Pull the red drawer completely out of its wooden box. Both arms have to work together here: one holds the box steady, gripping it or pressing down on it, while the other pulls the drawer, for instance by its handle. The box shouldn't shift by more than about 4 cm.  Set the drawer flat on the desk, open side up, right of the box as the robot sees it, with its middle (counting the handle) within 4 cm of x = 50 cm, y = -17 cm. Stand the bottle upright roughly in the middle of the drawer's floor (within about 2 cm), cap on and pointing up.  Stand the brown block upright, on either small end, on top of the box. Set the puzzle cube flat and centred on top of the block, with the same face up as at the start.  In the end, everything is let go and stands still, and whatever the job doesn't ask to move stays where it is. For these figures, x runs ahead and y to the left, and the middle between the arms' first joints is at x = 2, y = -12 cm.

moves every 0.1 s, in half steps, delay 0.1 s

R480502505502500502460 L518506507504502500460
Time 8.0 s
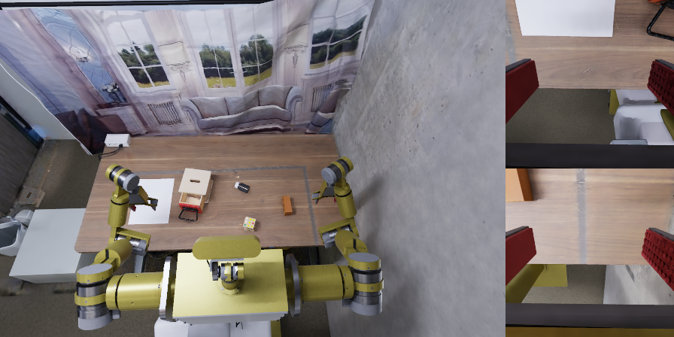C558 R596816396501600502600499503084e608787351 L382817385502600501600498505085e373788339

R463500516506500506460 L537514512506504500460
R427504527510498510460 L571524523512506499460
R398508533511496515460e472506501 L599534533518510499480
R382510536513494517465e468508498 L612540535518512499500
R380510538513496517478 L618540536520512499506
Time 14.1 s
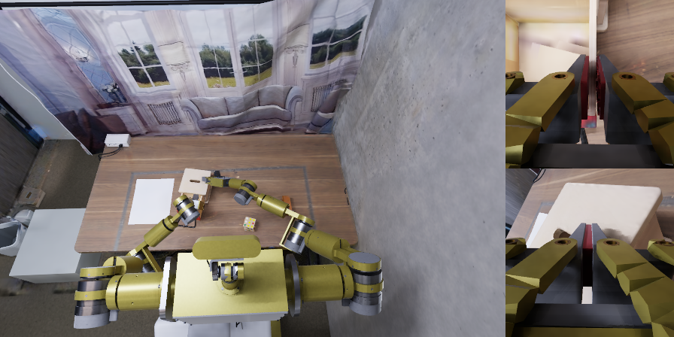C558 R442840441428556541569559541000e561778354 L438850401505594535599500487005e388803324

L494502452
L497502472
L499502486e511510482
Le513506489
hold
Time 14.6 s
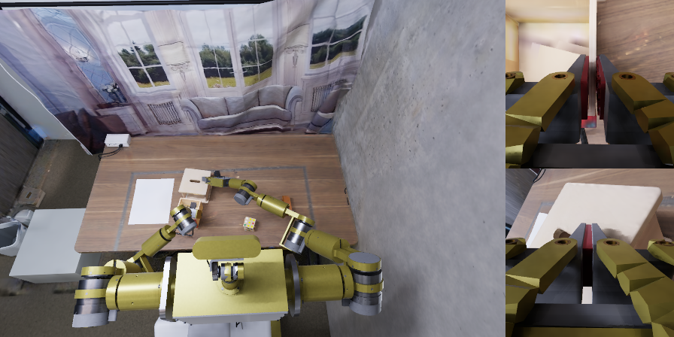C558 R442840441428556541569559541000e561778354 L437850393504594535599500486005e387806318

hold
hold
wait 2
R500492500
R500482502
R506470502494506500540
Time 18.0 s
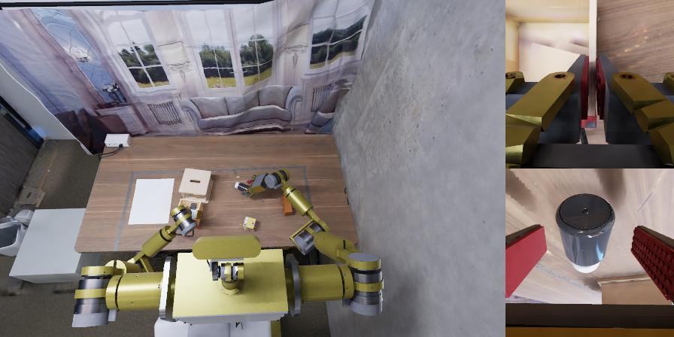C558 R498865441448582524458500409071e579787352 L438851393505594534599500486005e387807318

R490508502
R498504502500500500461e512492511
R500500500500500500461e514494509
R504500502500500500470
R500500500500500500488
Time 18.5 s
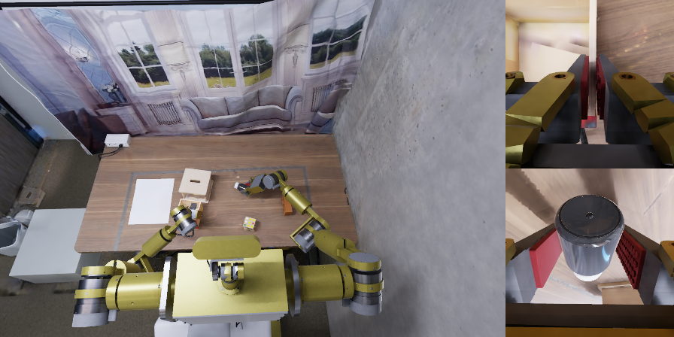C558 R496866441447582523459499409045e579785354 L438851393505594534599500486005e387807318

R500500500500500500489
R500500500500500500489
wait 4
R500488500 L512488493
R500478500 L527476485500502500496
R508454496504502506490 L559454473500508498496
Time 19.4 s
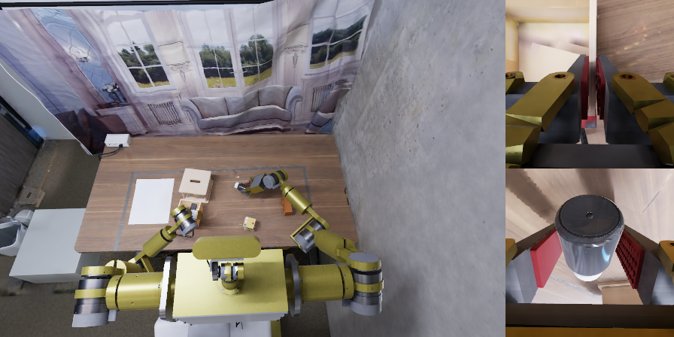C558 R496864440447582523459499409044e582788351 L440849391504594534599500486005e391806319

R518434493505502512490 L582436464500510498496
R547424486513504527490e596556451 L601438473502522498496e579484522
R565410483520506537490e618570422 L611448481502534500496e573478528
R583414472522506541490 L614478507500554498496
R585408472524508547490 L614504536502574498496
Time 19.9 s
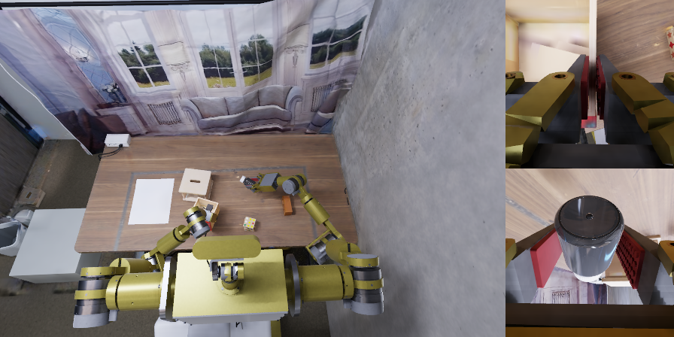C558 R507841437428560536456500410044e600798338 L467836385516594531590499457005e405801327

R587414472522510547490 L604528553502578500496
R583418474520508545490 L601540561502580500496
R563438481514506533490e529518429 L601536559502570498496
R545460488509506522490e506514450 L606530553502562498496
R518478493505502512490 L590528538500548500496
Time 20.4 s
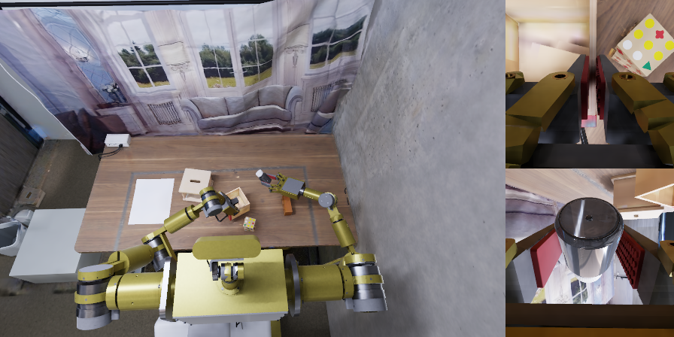C558 R525821432416525548450499413044e615806317 L495846399533593514540500408005e408788341

R508496498 L571526529500532500496
L541524514500516500496
L516522505
L504518500e496494506
L500512500e492496508
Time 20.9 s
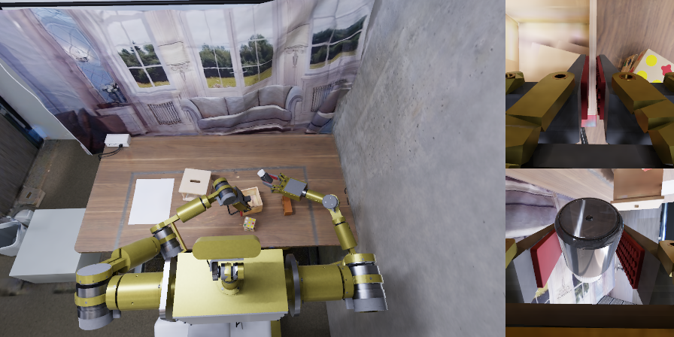C558 R526821431416523548450498413044e615807315 L505852403535593509527500404005e416779347

L498506502
hold
L500500500500502500524
L498500500500502500524
L498500500500500500521
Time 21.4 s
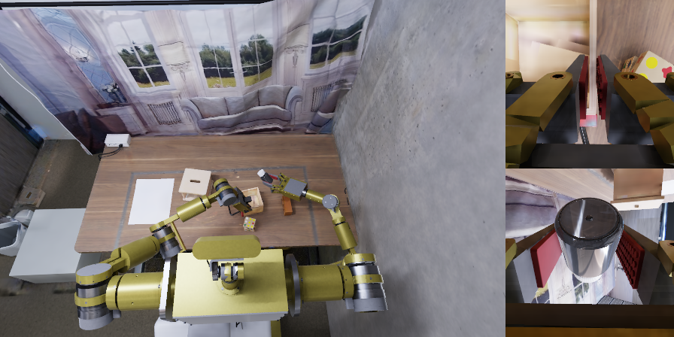C558 R526821431416523548450498413044e616807315 L505853403535593509525500403015e416779348

L500500500500500500506
hold
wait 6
L496488500
L492476498
L490452506496494494539
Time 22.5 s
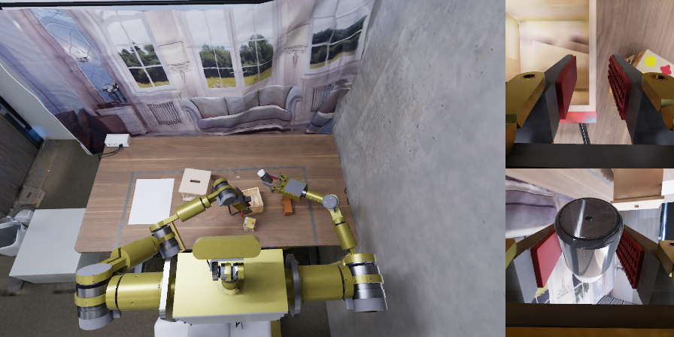C558 R526821431416523548450498413044e616807315 L505851402535593509525500403028e414778348

L487432513493486488539
L498414540479468473530
L509406561468454460510e467468528
L516400579462444452500e461470528
L516400589460438448500
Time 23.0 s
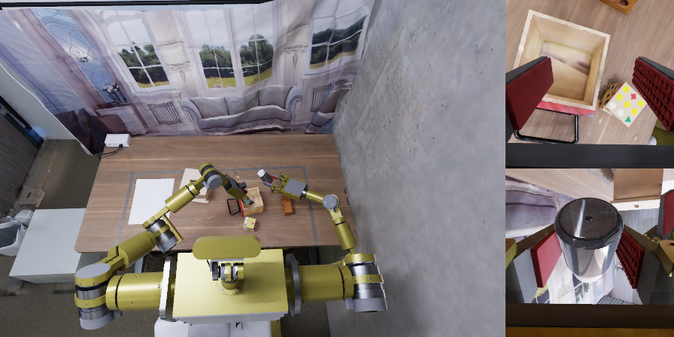C558 R526821431416523548450498413044e616807315 L506828413558581504551468420066e408775352

L518402587458438448500
L518406581458440450500
L513428563470454461500e472506501
L512448545479468471500e466504502
L499480522490484490500
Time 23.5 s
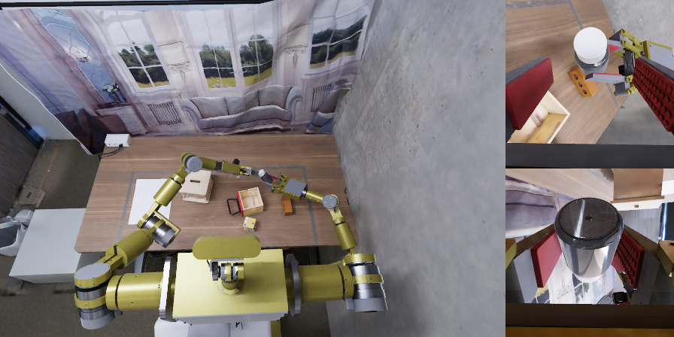C558 R526821431416523548450498413044e616807315 L510806432582555517557426465066e403774353

L500496504
hold
hold
hold
L510510502
L522522505
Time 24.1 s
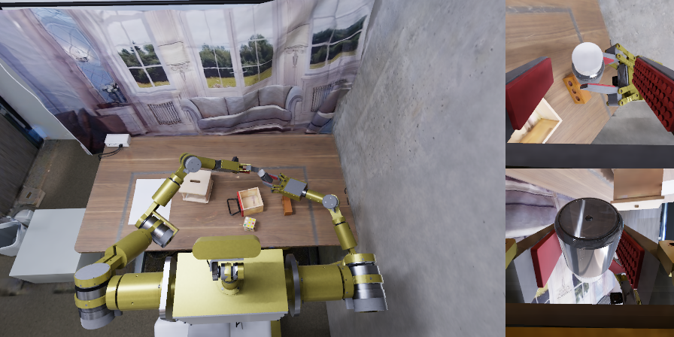C558 R526821431416523548450498413044e616807315 L511806434582555518557425467066e403774353

L538534506498500500500
L548542506e521466517
L540530506e511464521
L526522505
L516510503
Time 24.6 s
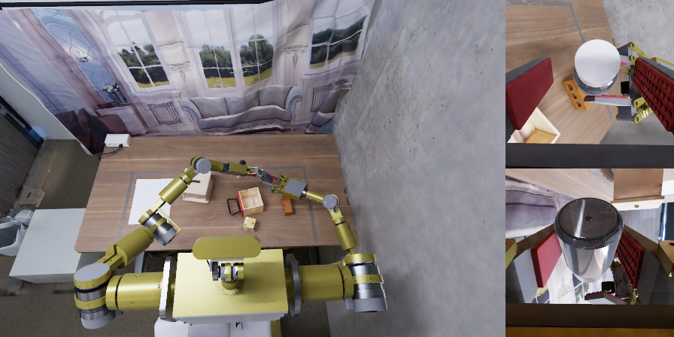C558 R526821431416523548450498413044e616807315 L520815435582555518557425468066e406770355

L508502500
L500500500498500500460e492486510
L500498500498500500460e490488510
L496500502500500502468
L500502500500500500486
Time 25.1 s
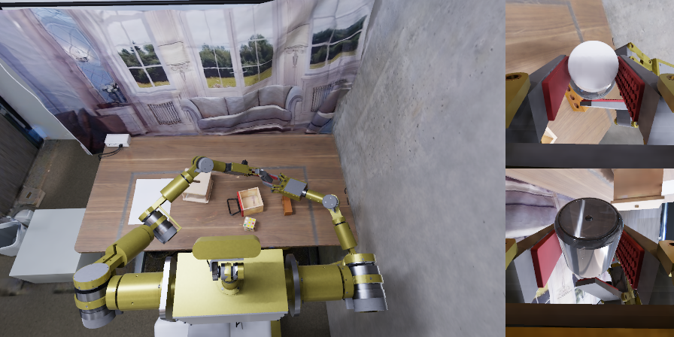C558 R526821431416523548450498414044e616807315 L522815435582555517557425468039e407767357

L500500500500500500486
L500500500500500500486
hold
hold
hold
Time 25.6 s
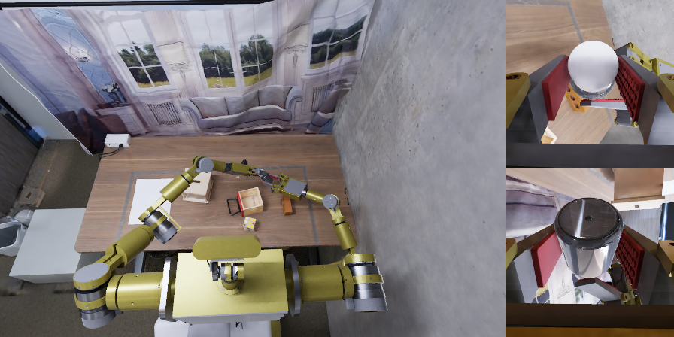C558 R526821432416523548450498413044e616807315 L522815435582555517557424467039e407767357

hold
R500500500500500500527
R500500500500500500527
R500500500500500500522
R500500500500500500507
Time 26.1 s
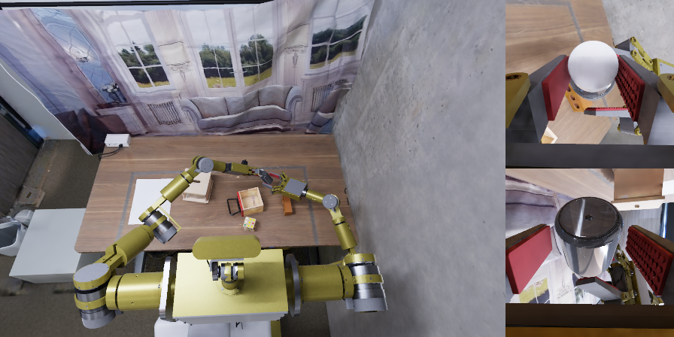C558 R526821432416523548450498413068e616807315 L522815435582555517557424468039e407767357

hold
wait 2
R504500498
R506498494
R527492483
R545488474 Le486486509
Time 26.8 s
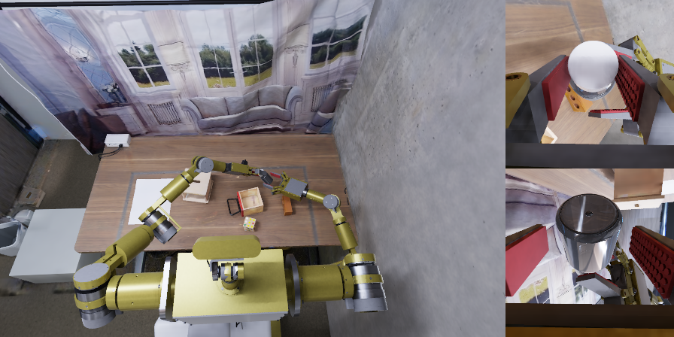C558 R527820431416523548450499413068e617807314 L522815435582555517557424468039e407767357

R567496479494508496500 L494506492510510506490e481480513
R583504486486514491500 L485516485519520515490
R584524502477524483500 L477528469535536524490
R583540516467534476500e494504490 L470536457548552534490
R566542509465536474500e464514502 L464542450554558539490
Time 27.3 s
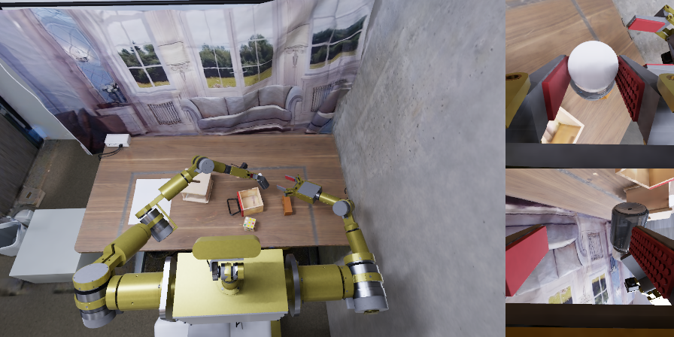C558 R549824429429542556435490425068e623806308 L517821428575565511556447436039e403764359

R554542503463538474500 L462544448558562541490
R538538492467536476500 L464544450552556537490
R529532487471532479500 L468538456545550532490
R517536473467534478500 L479528469529532521490e501528486
R512540463465536476500e412506544 L491516480514516511490e513538481
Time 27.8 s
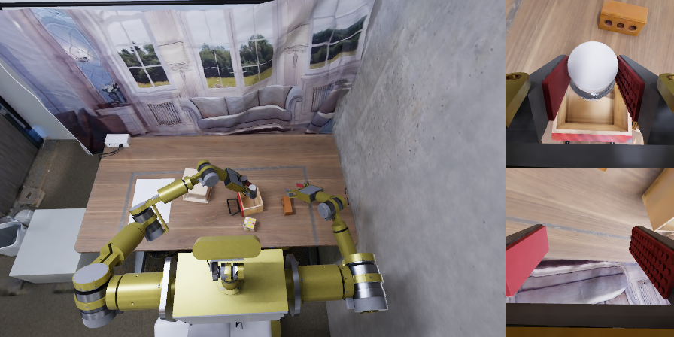C558 R560835426459572556413487453068e611809312 L508829420558581513527496404039e399763360

R497540444463536474500e396502543 L503510484504508504490
R485542431461540476500 L502504492
R479532439469532480500 L502502494
R476524449477520485500 L502502494e511518488
R487512473488510493500 L502504494e511518488
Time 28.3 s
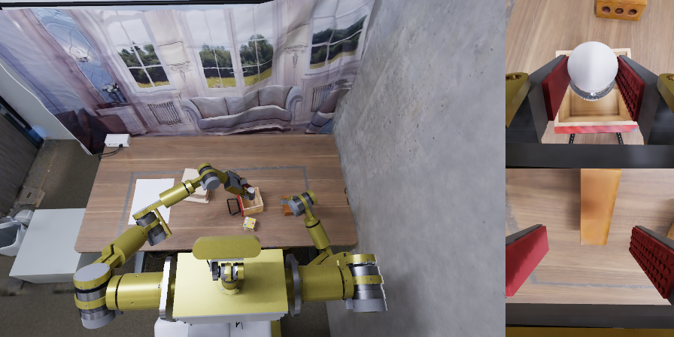C558 R560846410493593537401498487068e589809321 L507831418555582514522502403039e401768357

R494502494e502498504 L506504490
Re510500502
hold
hold
hold
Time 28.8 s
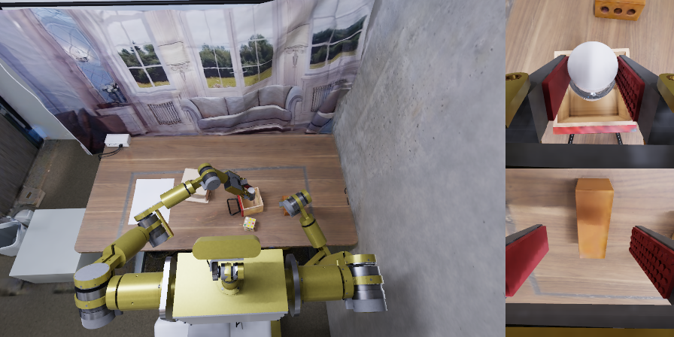C558 R559847408496594534401500489068e587808323 L507831417555582513522501402039e402769357

hold
hold
hold
R498514506 L502512500
R495530514 L502526500
R493554520 L500552498
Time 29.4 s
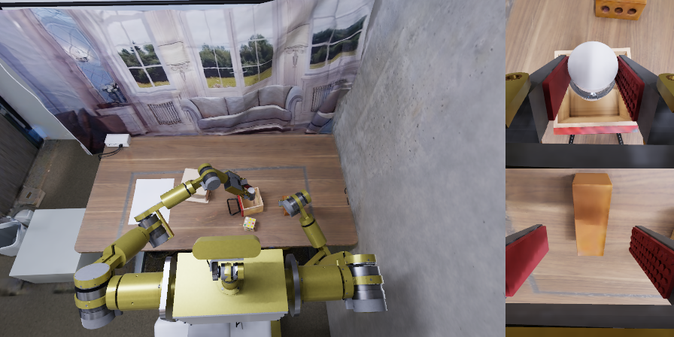C558 R558849410496594535401499489068e588808322 L508833417555582513522501402038e403771355

R493572526e524502497 L500570496
R497564522e526500501 L500578494e515536475
R501550516 L500576496e519534475
R500528510 L502558494
R502514502 L502542496
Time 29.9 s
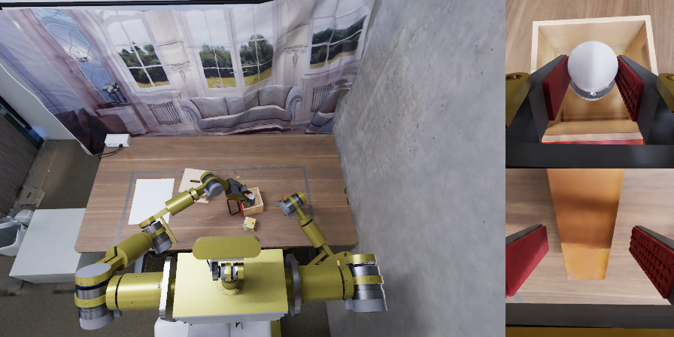C558 R556863415496594534401499489068e591808322 L508850417555582513521501402038e405777352

R502506500500500500460 L500526498
R500502500500500500460e518498507 L498514500
R500500500500500500467e520498509 L500506500
R502500500500500498487
R500500500500500500488 L500500500500500500525
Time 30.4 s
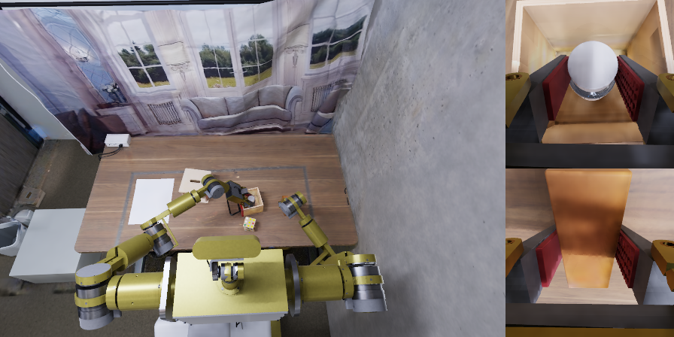C558 R557864415496594534401499489040e593808323 L508854417555582513522501402038e406778350

R500500500500500500488 L500500500500500500525
L500502500500500500521
L500502500500500500506
hold
hold
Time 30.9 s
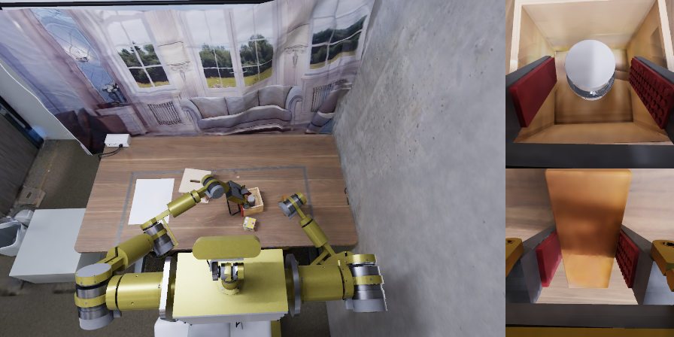C558 R556864415496594534401499490040e593808324 L508855417555582513521501402061e405779350

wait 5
R500488500 L492488498
R500478500 L486478497
R486454503498504506490 L472462493500500498500
R474434505494508510490 L463446486500500496500
R443420511487518517490 L456456464503500482500
R417418512481528525490 L455468440505500470500
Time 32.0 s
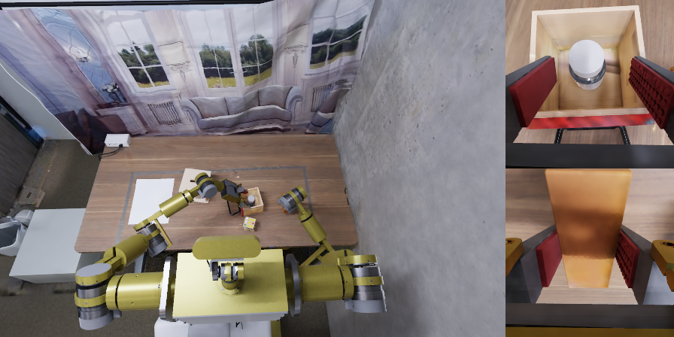C558 R553854415493595530400495495040e588805329 L503845414559580514521501402062e396782347

R395420515476534533490e436440577 L448494409506500458500e384608370
R387424517472536537490e446434576 L451504394509502446500e386606334
R387430521472536537490 L455514404504500454500
R379434518470540539490 L462512424504500466500
R375442514468540541490 L478508457503500480500
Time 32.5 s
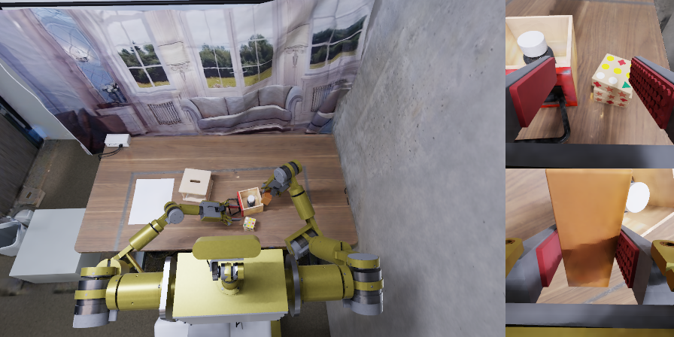C558 R522833419468594510414466538040e571789347 L492842389587546516518500402062e370803318

R373446516470540541490e478454533 L487508483498498492500
R375452516468542541490e503468528 L498502494
R379460516468542539490
R375468516468542541490
R371476516466542542490e506504500
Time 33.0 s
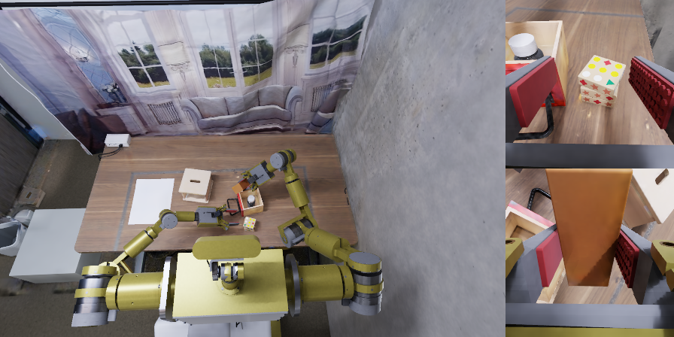C558 R492822423439579504449458575040e565781352 L491843387589543517519499402062e366805312

R373486516466544542490e508514494
R375494514466544540490
R373504512466542540490
R371508512466542542490e503524482
R381522510468540539490e505518486
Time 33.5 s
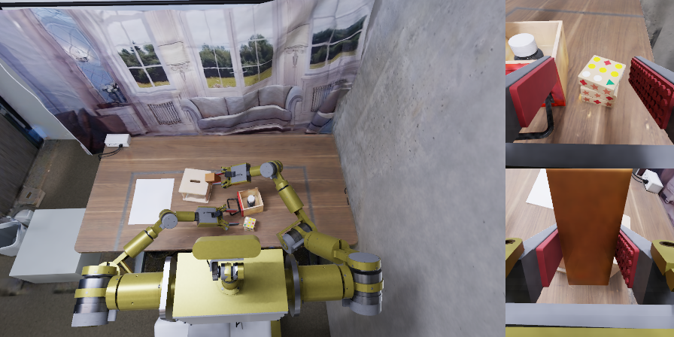C558 R452818429414548516507479598039e564784349 L491843387589543517519499402062e366805312

R391534509470536535490
R422530504479526525490
R448524500485516515490
R476514499494508506490e503490512
R496504500
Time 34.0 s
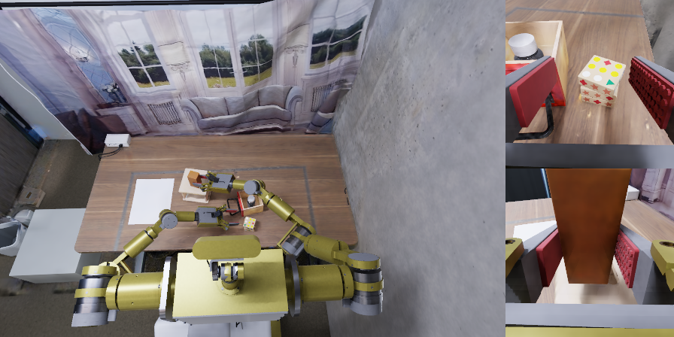C558 R434825430410534528530501595040e563785348 L491843387589543517519499402062e366805312

hold
hold
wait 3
R500506500
R502514500
R504522500498498500490e511486519
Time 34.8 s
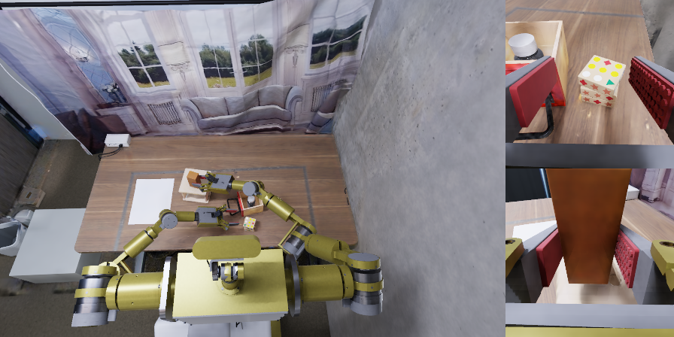C558 R435826430411535528530500595039e564785349 L491843387589543517519499402062e366805312

R504528500e511482523
R506526504
R502520500
R500510500
Re509492512
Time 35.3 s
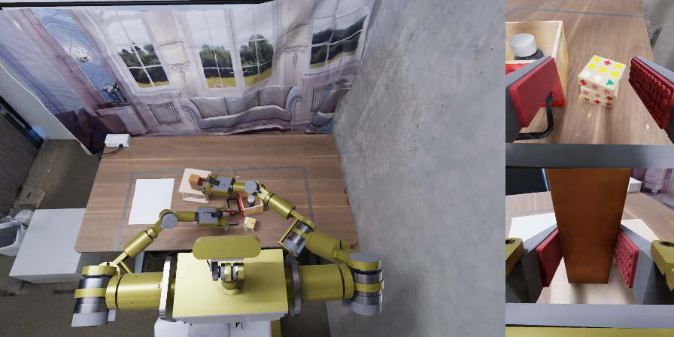C558 R435832430410535527529501596039e564782352 L491843387589543517519499402062e366805312

R500500500500500500524e511492513
R502502500500500498524
R500502500500500500521
R500502500500500500506
hold
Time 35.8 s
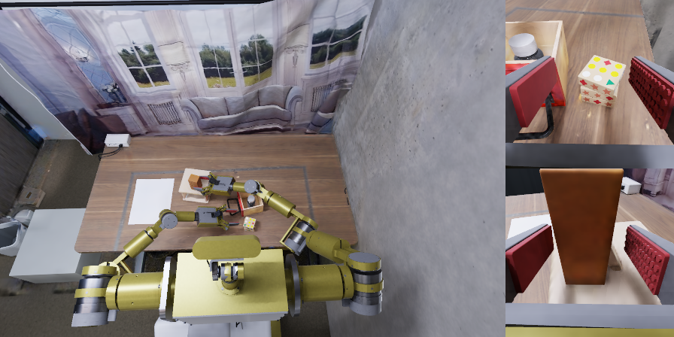C558 R435832430410535527529501596061e565781353 L491843387589543517519499402062e366805312

hold
hold
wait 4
R512494497 L482498489
R522488493 L465494478500502500500
R545486484504496498500 L442492465500504502500
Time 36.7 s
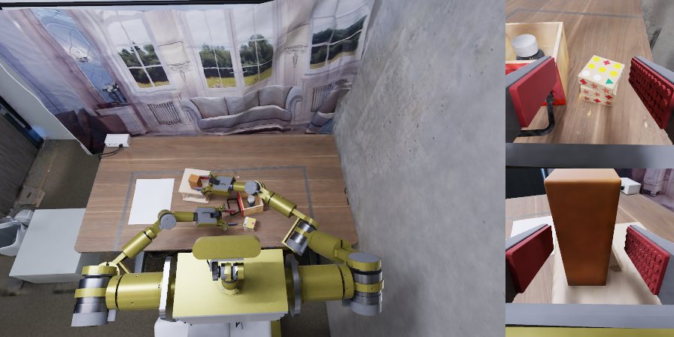C558 R437830430410535527530502595061e571782354 L487842385589543516519499402062e362804310

R563482477504494496500 L424490458502506500500
R580494466509480482521e593502520 L440494467
R584504454515466473521e579478530 L461498480
R590514450522452461517 L482498489
R591520442526442453506 L494502498
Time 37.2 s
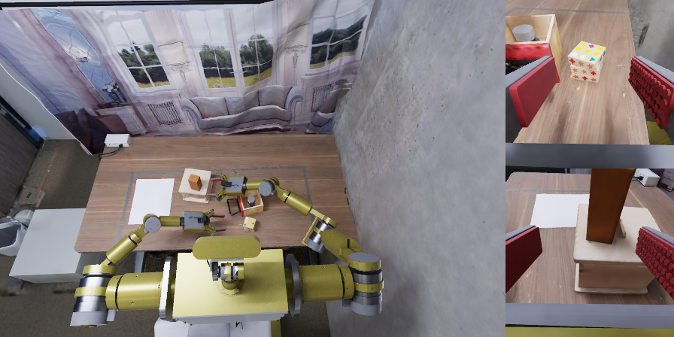C558 R457830418414550509503488599081e587781358 L475840378589543514516500401062e352801304

R593520444528440453500e506438542
R593522442528438453500e486448531
R589520442526438451500
R587520444526438451500
R589522442528438451500e463472510
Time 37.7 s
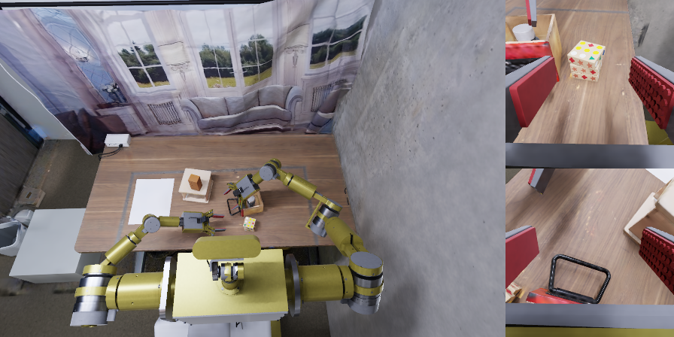C558 R480836403444581485445477580081e588767368 L475840378589543514516500401062e352801303

R591522440528438451500e460496498
R579518440524440455500
R577520446524444457500
R556514463518460469500e473522487
R535510476511474481500e475538479
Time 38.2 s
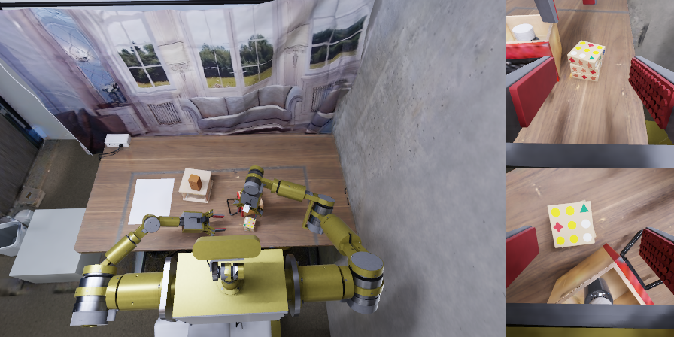C558 R504841388494599490405498531081e579763369 L475840378589543514516500401062e352801303

R511506482504488492500
R500502492
hold
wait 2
R498516498
R498534496
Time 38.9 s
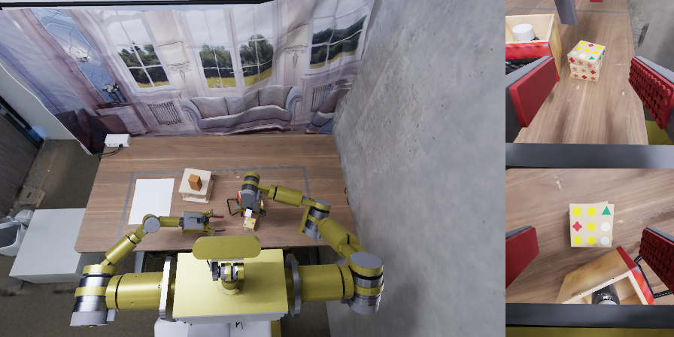C558 R506843386498600492404500527081e576768366 L475840378589543514516500401062e352801303

R496558494e486554465
R496576492e480568453
R493568484
R496552490
R500530496e485534471
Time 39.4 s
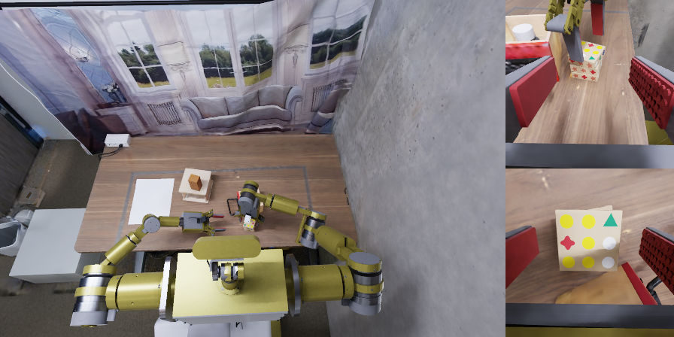C558 R504859385498600492404500527081e574778359 L475840378589543514516500401062e352801303

R500514498e481534469
R494506494498500502463
R498502496500498500463
R502500500500500500471
R500498500500500500490
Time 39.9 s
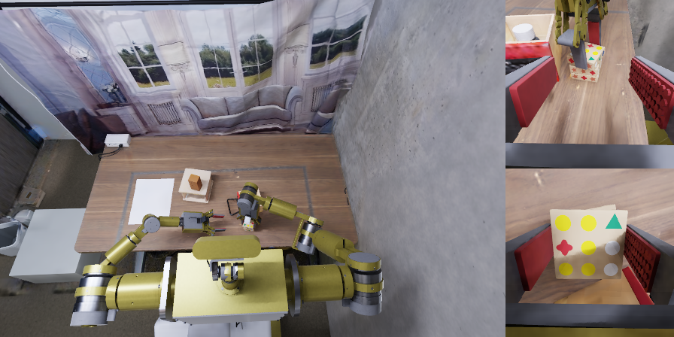C558 R504860385498600492403500526055e572782355 L475840378589543514516500401062e352801303

R500500502500500500490
R502498500500500500490
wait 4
R500488500
R500476500
R501470488500502500490
R501468474500504500490e495520482
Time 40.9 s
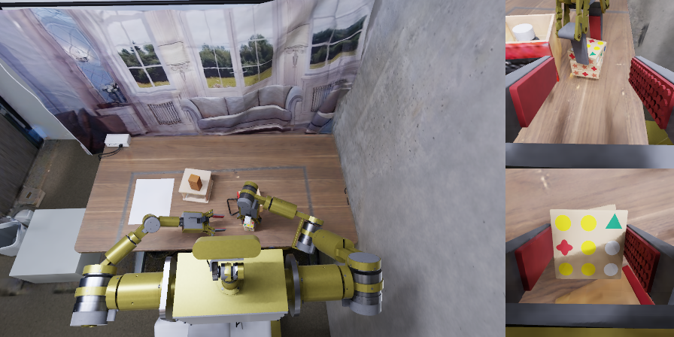C558 R505857384498600492403500526055e572782355 L475840378589543514516500401062e352801303

R502492466498504502490e496534468
R500514460498506502490
R501522474
R501524488
R502518496
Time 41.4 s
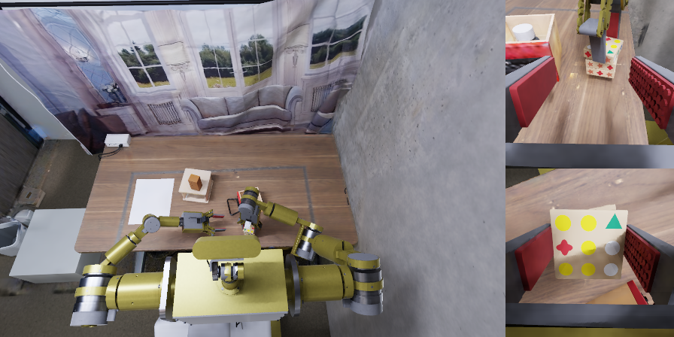C558 R505857377497600492404500529055e572788350 L475840378589543514516500401062e352801303

R502510500e495512486
R500504500e493512486
R496502496
R498500500500500502524
R500500500500500502524
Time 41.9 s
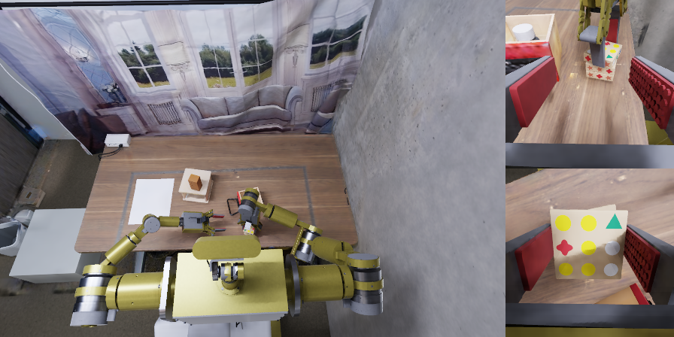C558 R505859376497600491404500530057e571789348 L475840378589543514516500401062e352801303

R502502500500500500520
R500500500500500500507
hold
hold
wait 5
R500488502 L510502500500506510521
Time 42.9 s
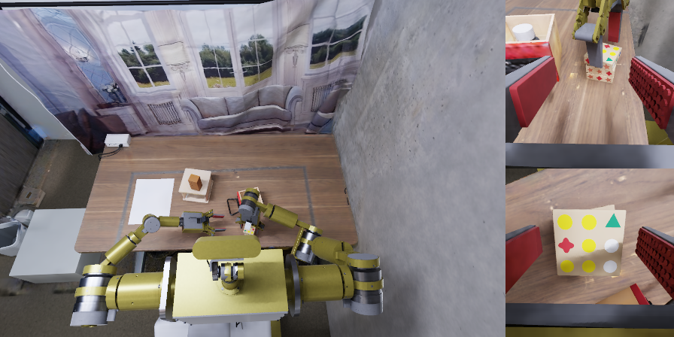C558 R505859376497600491404500530077e571789348 L475840378589543514516500401062e353801305

R500476502 L522504499501512518521
R504452504 L544502504504522532517
R508434508 L562504505504530544505
R533434518 L572500509508536550500
R559442525502502500500 L576500510507536552500
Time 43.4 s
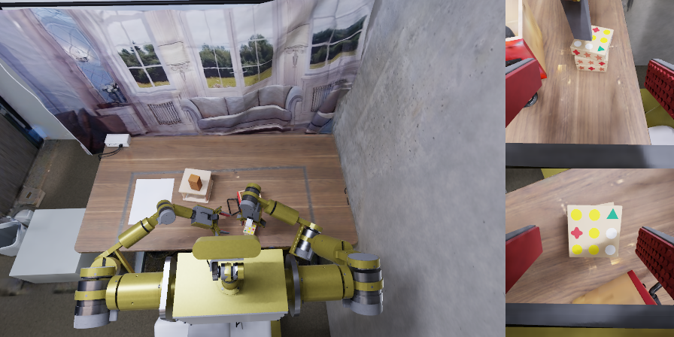C558 R509847378497600491404500529077e574787351 L485844377571571497494502400082e368794328

R586456534504504500500 L572498509508534548500e667444608
R604466539504506502500 L566498509508532544500e675444572
R589476532 L554494503503520528500
R565482523 L534492504503512514500
R533492512 L510500502502504506500
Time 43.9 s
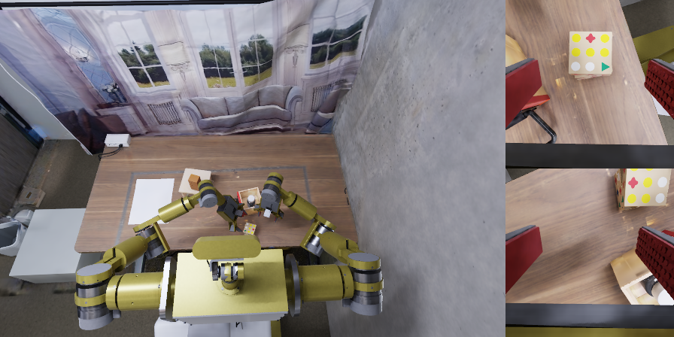C558 R530838386496600493405499532077e586787354 L498845379541590488471500404082e399782349

R510498504 L504498500e514504495
Le510508492
hold
hold
hold
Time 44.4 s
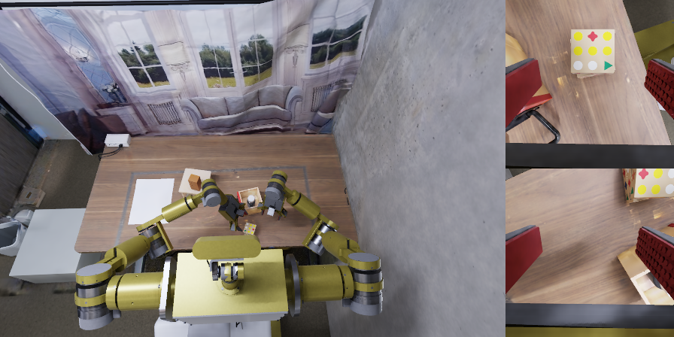C558 R532838387496600493406499533077e588787354 L499845379541591488471501404082e402782348

hold
L508514496
L516530495
L529550489
L537566486e544526468
L531558485e542526468
L525544487
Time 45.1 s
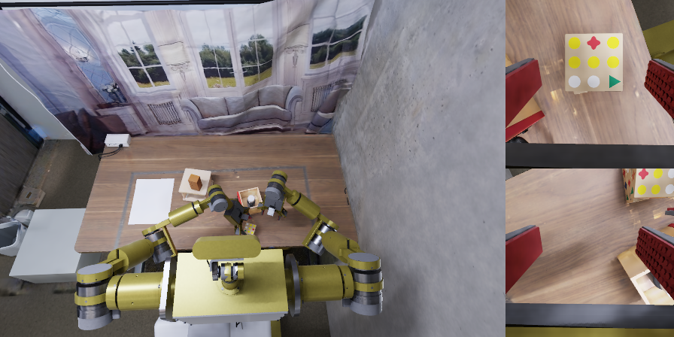C558 R532838387496600493406499533077e588787354 L505856377540591488470501405082e407785345

L514528495
L506514496
L502504498500502500462
L500500498500502500462e508504492
L500500500500500500470e508504492
